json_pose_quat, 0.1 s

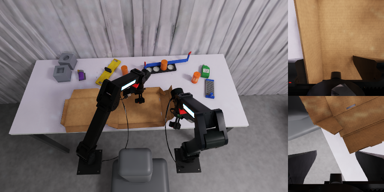R 215 -218 91, 3 -1 -100, 94 -34 4, 82. L 405 -8 15, 1 0 -100, -100 -4 -1, 75. Camera -159 -43 1004, 50 1 -87, -1 -100 -2
{"right": {"position": [0.215, -0.218, 0.091], "rotation": [0.014, 0.820, 0.572, 0.011], "gripper": 0.082}, "left": {"position": [0.405, -0.008, 0.015], "rotation": [0.002, -0.721, 0.693, -0.002], "gripper": 0.075}}

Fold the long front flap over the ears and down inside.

{"right": {"position": [0.212, -0.213, 0.089], "rotation": [0.009, 0.822, 0.569, 0.011]}, "left": {"position": [0.403, -0.008, 0.004], "rotation": [0.002, -0.721, 0.693, 0.003], "gripper": 0.071}}
